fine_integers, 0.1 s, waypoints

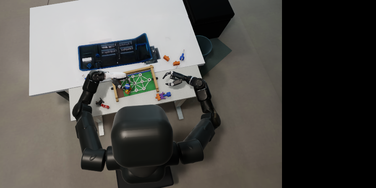R 438 -188 122, -27 92 -27, 95 31 10, 35, tips -33 86 168, -36 142 179, -33 94 115, -52 95 113, -70 99 108. L 424 65 120, -66 -53 -53, 62 -78 1, 31, tips 3 88 164, 5 142 177, 14 99 112, 32 102 111, 50 107 111. Camera 25 -5 1151, 31 -2 -95, -8 -100 -1
43838,-18841,12205,-10892,-16244,-9469,3480,-3321,8565,16782,-3628,14168,17917,-3314,9360,11516,-5197,9489,11279,-7019,9856,10841,42426,6474,11979,23645,8159,-12982,3067,326,8828,16444,535,14194,17693,1356,9928,11152,3207,10232,11083,4953,10709,11051

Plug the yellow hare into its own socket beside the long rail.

43862,-30093,14882,-12642,-15103,-11715,4113,-3318,8608,16773,-3624,14078,17906,-3314,9360,11516,-5197,9489,11279,-7017,9857,10837,43304,6142,15283,23617,8184,-12912,0,320,8735,16467,535,14182,17690,1356,9928,11152,3207,10232,11083,4953,10709,11051
